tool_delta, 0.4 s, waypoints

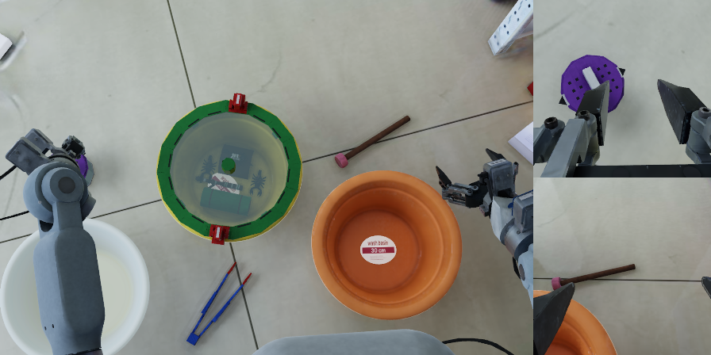R 366 1205 328, -27 59 76, 94 0 33, 101. L -400 1263 361, -24 84 48, 67 -22 71, 40. Camera 1433, 0 97 23, 100 0 0

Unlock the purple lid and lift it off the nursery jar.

L490471540546477457501
